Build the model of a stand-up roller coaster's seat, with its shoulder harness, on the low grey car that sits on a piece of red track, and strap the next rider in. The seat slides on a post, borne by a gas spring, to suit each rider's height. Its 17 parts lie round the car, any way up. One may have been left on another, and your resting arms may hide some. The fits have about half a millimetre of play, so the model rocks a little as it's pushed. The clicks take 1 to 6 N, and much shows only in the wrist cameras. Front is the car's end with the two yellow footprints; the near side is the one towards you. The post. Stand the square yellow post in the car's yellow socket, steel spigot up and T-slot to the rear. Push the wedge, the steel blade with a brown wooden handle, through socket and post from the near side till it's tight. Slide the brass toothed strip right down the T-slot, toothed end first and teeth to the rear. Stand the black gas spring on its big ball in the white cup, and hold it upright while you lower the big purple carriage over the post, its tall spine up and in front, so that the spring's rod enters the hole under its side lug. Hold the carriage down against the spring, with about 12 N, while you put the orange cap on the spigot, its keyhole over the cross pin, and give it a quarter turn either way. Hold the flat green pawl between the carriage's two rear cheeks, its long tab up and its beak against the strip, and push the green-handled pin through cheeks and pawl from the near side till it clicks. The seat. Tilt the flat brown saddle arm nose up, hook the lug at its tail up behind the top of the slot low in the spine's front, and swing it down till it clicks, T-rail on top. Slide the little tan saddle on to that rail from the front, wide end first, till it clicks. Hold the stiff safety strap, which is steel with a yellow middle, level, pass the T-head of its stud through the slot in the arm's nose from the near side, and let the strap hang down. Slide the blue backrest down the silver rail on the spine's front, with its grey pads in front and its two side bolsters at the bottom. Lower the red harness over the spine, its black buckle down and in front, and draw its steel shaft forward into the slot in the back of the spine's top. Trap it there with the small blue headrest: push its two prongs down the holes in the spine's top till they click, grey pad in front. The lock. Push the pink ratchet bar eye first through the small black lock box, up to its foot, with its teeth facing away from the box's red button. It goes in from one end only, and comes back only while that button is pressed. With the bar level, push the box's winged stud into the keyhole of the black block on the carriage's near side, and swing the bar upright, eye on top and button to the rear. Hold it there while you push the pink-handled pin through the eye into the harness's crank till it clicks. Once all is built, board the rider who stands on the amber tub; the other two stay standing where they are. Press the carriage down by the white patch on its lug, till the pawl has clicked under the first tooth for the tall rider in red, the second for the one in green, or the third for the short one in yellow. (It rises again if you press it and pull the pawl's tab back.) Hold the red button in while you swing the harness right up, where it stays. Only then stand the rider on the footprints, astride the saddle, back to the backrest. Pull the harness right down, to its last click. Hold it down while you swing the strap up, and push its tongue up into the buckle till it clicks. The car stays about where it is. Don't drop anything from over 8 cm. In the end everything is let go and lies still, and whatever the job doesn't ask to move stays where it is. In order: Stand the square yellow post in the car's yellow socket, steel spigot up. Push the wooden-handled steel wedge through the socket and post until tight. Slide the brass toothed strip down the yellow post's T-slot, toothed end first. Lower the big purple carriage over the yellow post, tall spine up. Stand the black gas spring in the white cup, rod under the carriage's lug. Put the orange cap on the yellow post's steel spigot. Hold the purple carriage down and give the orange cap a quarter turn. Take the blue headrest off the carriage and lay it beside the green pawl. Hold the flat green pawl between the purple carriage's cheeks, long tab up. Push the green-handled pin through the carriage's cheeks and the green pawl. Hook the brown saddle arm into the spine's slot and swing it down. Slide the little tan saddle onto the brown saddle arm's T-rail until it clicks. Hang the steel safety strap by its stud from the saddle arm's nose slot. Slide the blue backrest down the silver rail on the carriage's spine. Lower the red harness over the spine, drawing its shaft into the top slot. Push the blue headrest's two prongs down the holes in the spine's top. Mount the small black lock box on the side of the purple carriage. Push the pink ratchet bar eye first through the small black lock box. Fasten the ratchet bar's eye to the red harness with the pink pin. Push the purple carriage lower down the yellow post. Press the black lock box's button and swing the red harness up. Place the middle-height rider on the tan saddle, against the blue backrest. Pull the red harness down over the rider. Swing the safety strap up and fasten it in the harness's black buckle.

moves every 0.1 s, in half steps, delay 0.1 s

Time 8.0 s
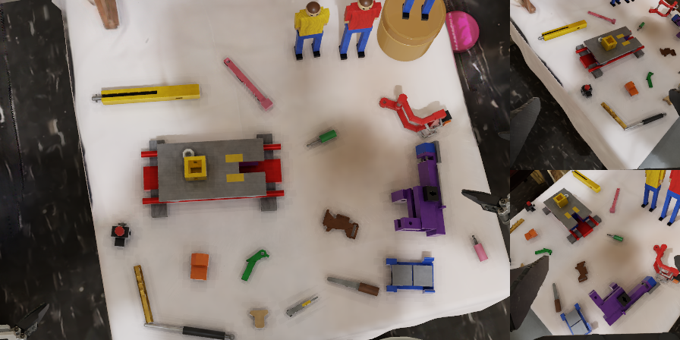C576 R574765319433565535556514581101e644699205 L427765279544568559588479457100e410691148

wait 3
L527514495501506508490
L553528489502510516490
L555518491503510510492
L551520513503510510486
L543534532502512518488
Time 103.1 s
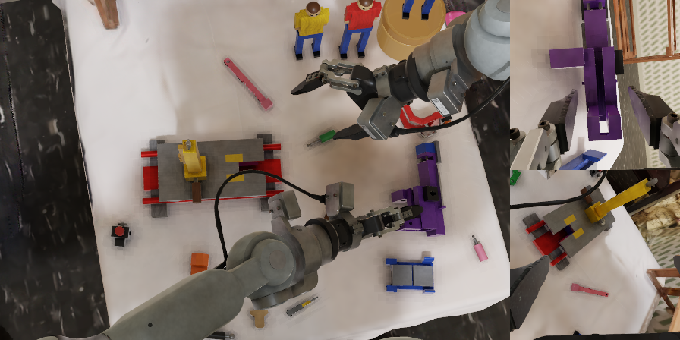C576 R520782340426567492437436544100e635692292 L567829315581549531551414503043e438754241

L517516510
L515510508
L510506503500500500460
L502504500500500500460
L500500500500500500468
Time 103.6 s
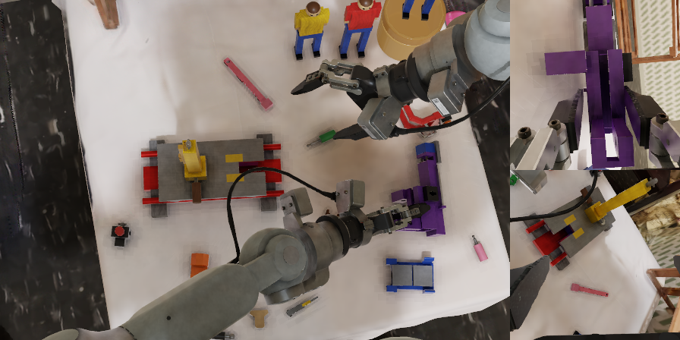C576 R520782340426567492437436544100e635692292 L570831316581550531551414504029e442755243

L500502500500500502473
L500502500500500502473
L500502500500500500473
L498482500
L498460500
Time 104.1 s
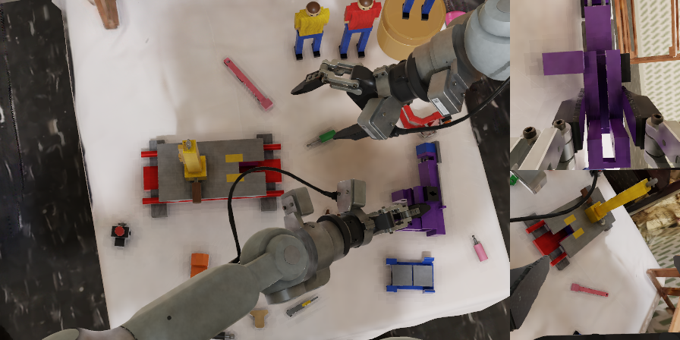C576 R520782340426567492437436544100e635692292 L570831316580551531552415504029e441754243

L502444500
L510434503
L512454503
L508476503
L504490500
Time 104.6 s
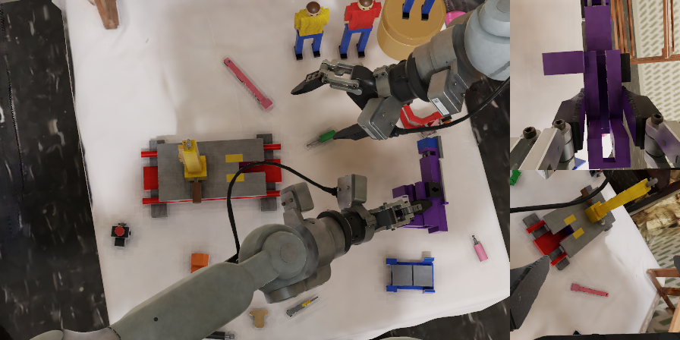C576 R520782340426567492437436544100e635692292 L569823316580551532552415504029e438754243

L504490500
L506490501
L506490501
L504492500
L504494500
L502496500
hold
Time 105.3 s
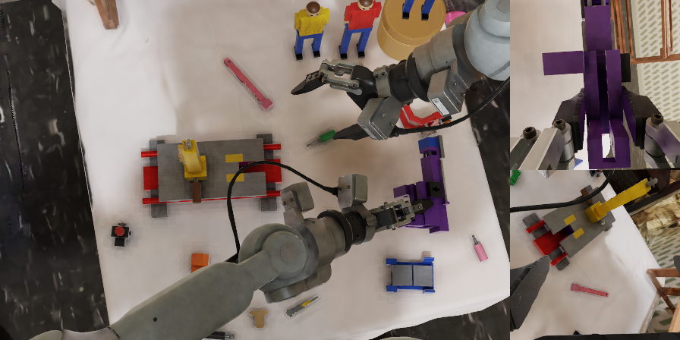C576 R520782340426567492437436544100e635693292 L569822316581550531552415504029e438753243

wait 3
R499504492488502499492
R496506483478506498492
R492508479470506497485
R492510475466506497489
R490508479466508499484
R490506479466508497489
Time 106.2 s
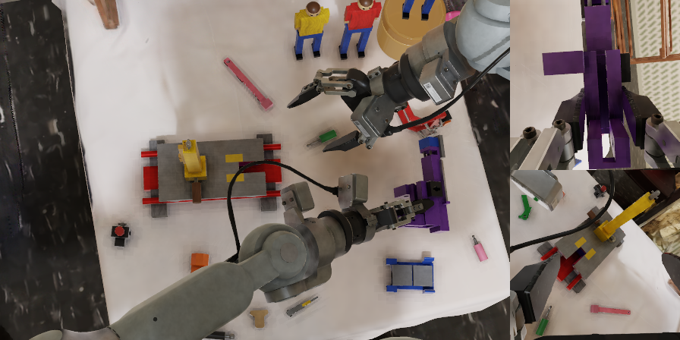C576 R518783334426564479440450562081e632694296 L569822316581550531552414504029e437753242

R490504479466508497484 L470498497508500501490
R488500483468508497489e483524510 L440494494516502500490
R495502489478504498493e490522503 L440502494514502501490
R493500489482504500488 L443500490512502503490
R491498487478506498489 L443484490516502500490
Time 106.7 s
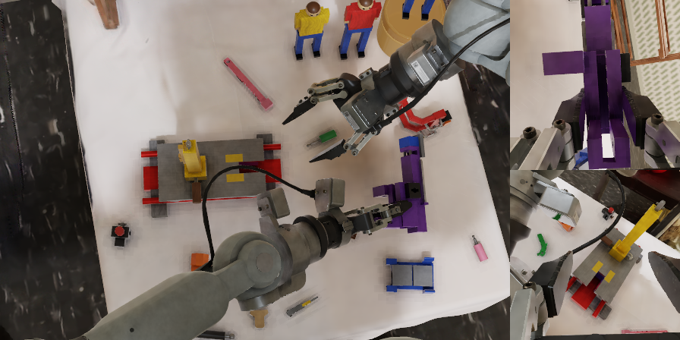C576 R516782329426558467442468575063e628698299 L559820315581547535551414495029e429751239

R491498485476506498493 L426484493518502500490
R495502489484502498500 L450494495512500501490
R497504490484504498492 L454490493512502501490
R493500485480506498492 L447480491516502500490
R494500479476504498494 L425484491518502502490
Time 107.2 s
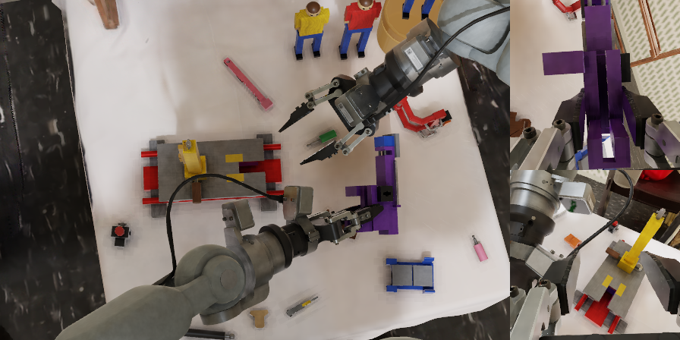C576 R514780327425553461445482581050e626700300 L545816314582541540551416482029e418746234

R497502486484502498500e494518499 L448492493512500501490
R497502488484504496500e494518497 L454488493512502501490
R495496485480506498500 L445478491516502500490
R494494483476504500500 L427482491518502502490
R497500490484502498500 L450490495510500501490
